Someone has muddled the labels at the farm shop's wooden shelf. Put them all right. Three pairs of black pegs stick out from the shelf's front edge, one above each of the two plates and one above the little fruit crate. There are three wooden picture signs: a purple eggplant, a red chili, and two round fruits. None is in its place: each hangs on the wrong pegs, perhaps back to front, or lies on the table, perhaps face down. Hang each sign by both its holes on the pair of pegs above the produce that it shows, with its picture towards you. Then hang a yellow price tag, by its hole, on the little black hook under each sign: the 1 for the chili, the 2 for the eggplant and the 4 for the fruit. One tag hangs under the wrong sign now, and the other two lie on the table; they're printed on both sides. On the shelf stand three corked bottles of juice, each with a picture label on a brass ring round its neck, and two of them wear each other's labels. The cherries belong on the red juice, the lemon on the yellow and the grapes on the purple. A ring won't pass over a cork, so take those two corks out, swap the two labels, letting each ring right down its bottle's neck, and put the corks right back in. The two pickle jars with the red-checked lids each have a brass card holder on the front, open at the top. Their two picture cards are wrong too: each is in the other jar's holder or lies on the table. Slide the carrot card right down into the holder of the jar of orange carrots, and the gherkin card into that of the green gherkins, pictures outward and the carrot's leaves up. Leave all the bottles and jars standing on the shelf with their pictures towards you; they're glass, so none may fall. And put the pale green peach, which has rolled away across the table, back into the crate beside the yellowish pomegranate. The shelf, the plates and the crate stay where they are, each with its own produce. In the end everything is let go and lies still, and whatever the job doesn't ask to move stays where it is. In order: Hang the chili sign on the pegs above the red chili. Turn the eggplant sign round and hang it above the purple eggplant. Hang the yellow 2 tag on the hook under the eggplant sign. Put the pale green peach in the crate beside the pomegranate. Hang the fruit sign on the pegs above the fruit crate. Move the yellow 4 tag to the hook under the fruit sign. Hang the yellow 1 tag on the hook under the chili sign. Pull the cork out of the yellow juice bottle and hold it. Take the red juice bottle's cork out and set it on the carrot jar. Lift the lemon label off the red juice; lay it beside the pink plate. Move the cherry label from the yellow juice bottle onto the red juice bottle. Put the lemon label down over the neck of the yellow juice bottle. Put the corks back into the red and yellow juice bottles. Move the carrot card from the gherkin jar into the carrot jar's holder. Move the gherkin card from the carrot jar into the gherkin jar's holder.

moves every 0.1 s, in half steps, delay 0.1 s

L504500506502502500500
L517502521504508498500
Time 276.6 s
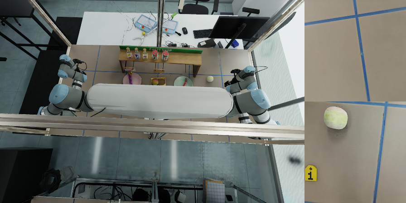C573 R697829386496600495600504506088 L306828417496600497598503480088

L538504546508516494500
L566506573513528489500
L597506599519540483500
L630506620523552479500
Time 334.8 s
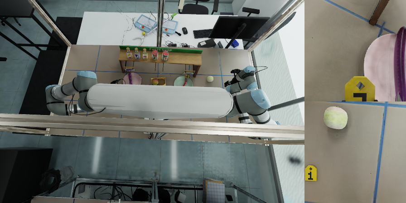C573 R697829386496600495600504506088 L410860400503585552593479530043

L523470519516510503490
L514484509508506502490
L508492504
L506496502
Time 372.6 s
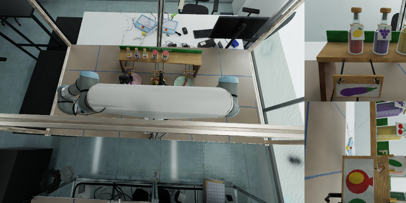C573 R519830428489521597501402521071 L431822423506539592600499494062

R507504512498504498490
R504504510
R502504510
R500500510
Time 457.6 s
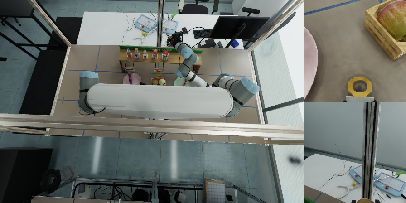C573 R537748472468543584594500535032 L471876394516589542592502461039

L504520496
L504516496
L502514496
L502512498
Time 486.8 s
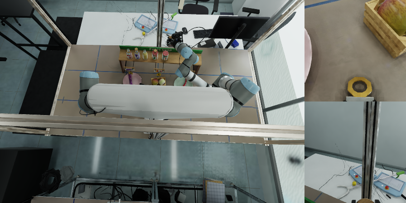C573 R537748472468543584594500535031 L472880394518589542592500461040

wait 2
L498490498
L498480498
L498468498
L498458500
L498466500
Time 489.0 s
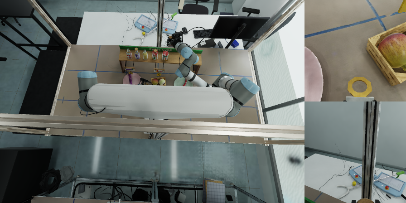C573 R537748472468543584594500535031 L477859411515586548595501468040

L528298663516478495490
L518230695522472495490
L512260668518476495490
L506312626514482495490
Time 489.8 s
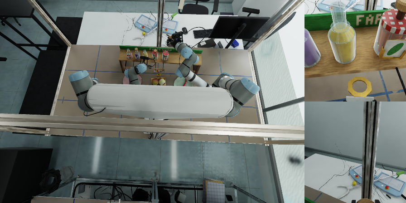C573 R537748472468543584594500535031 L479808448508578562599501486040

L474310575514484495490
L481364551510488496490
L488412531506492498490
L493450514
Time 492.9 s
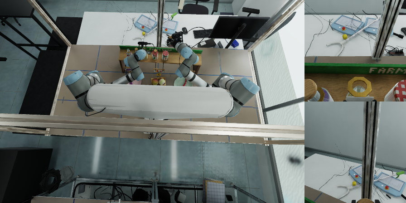C573 R537748472468543584594500535031 L477792468504575566600500494040

L500510496
L498512494
L498510494
L498510494
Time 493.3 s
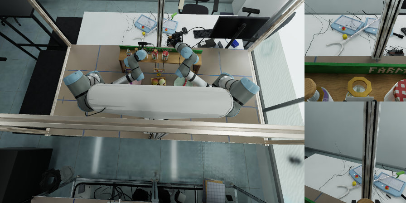C573 R537748472468543584594500535031 L477793468504575566600500495040

L498508494
L498508494
L498508494
L498508494
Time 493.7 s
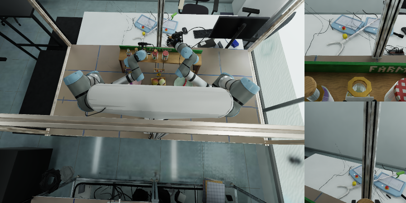C573 R537748472468543584594500535031 L477793467504575566600500495040

L500506494
L500506494
L500506494
L498508494
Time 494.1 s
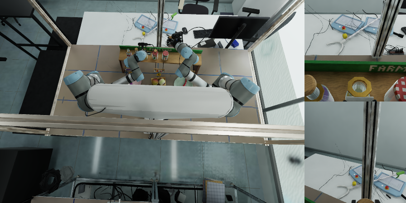C573 R537748472468543584594500535031 L477794467504575566600499494040

L498508494
L498510496506500500490
L498512498510500500490
L498512500516500499490
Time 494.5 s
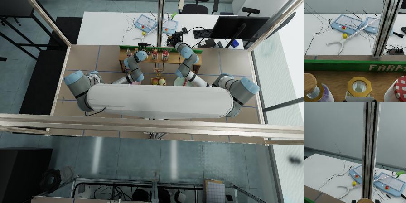C573 R537748472468543584594500535031 L477794466504574567600500495040

L498512500518500499490
L498512500518500499490
L500512500516500499490
L500510500516500499490
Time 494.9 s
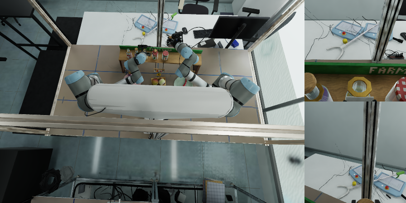C573 R537748472468543584594500535031 L477795466504569572600499494040

L500510500514500499490
L500510502514500499490
L498510502516500499490
L498510502512500499490
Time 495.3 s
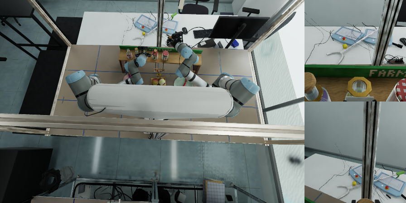C573 R537748472468543584594500535031 L477796467505564576600499494039

L498512502512500499490
L498512502512500499490
L498512502514500499490
L498512502514500499490
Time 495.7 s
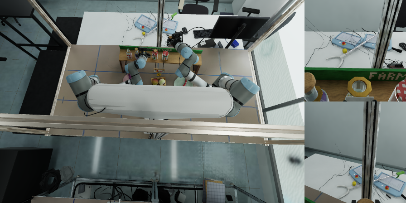C573 R537748472468543584594500535031 L477796467505560580600499494039

L498512502512500499490
L498510502508500500490
L498510500
L498508500
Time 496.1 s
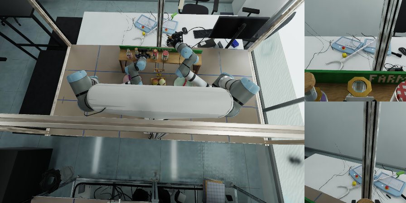C573 R537748472468543584594500535031 L477797467506556583600499494039

L498508500
L498506500
L498504500
hold
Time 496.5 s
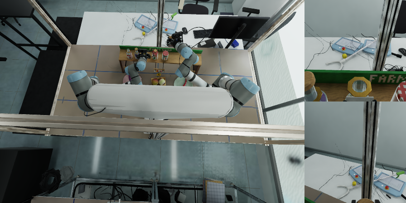C573 R537748472468543584594500535031 L477798467506556583600499494039

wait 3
L500504500
L500508500502500500490
L500512500
L500516500504500500490
L502518500
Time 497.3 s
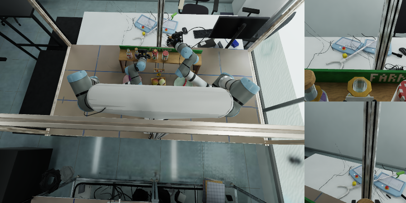C573 R537748472468543584594500535031 L477799467505555583600499494039

L502520502506500500490
L500520502
L500520502
L500520502506500500490
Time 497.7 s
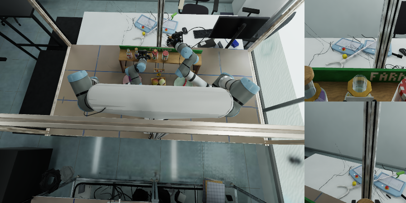C573 R537748472468543584594500535031 L477801467505554584600499494039

L500520502
L500518500
L500516500
L500514500
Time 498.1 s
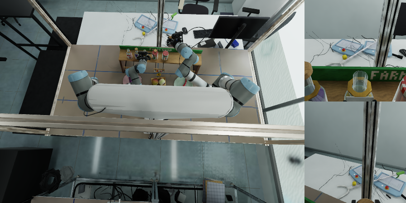C573 R537748472468543584594500535031 L477804468505552585600499494039

L500512500
L500508500502500500519
L500506500502500500519
L500502500502500500519
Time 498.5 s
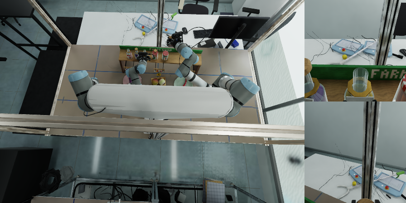C573 R537748472468543584594500535031 L477805468505552585600499494039

L500502500500500500519
L500496492500500500513
L499492486
L499486478
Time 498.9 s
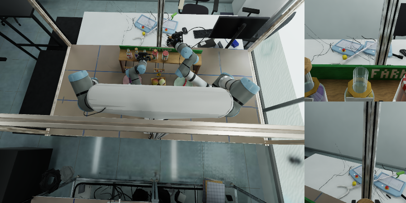C573 R537748472468543584594500535031 L477805467505552585600499494058

L501482474
L499480470
L499480470
L499474472
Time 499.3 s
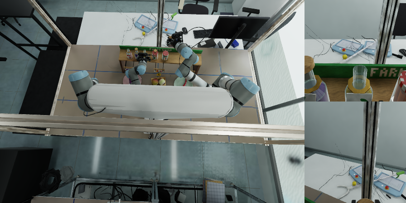C573 R537748472468543584594500535031 L477804464505552585600499494058

L499466474
L499470482
L499466482
L499464482
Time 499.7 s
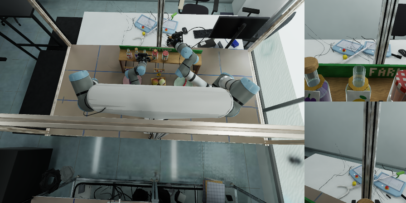C573 R537748472468543584594500535031 L476800461505552585600499494058

L499470486
L500478490
L502484494
L502490496
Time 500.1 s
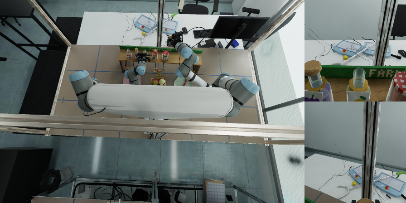C573 R537748472468543584594500535031 L476797460505552585600500494058

L502492498
L502494500
L502496500
L502496500
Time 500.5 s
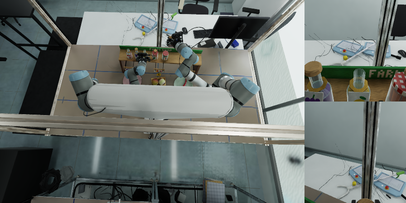C573 R537748472468543584594500535031 L476797460505552585600499494058

hold
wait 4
L532500508504500500500
L607492525512502499500
L680482535520502501500
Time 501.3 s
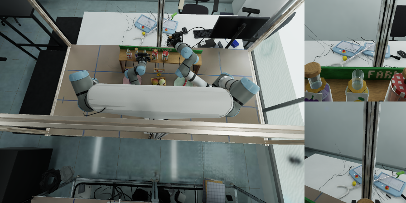C573 R537748472468543584594500535031 L478796460505551586600499494058

L702476532522502501500
L663478524518502501500
L611484513512500501500
L562492505506500500500
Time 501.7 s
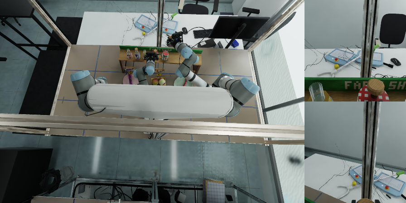C573 R537748472468543584594500535031 L500793464506544590600500493058

L530498503
L514500501
L508502500
L504502500
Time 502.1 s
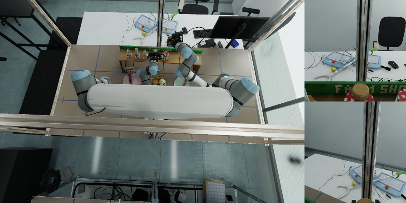C573 R537748472468543584594500535031 L503793465506543590600500493058

hold
hold
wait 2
L498502510500500500494
L499504522500500500494
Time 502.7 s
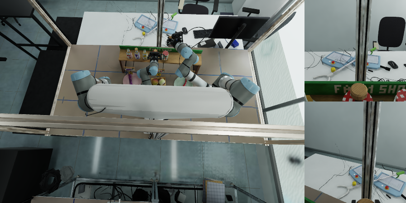C573 R537748472468543584594500535031 L504793465506543590600500493058

L499504522500500500494
L499504530
L502504532
L501504530
